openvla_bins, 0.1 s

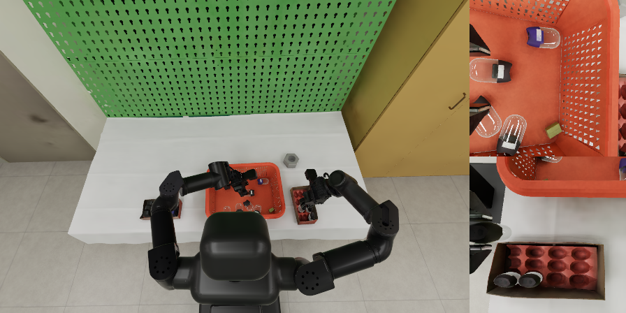R 364 254 1250, -12 54 83, 99 0 15, 24. L 71 189 1392, 48 43 76, 8 85 -53, 52. Camera 1403, -2 -53 -85

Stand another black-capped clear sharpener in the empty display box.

132 131 128 129 133 127 0 127 129 132 127 126 130 131
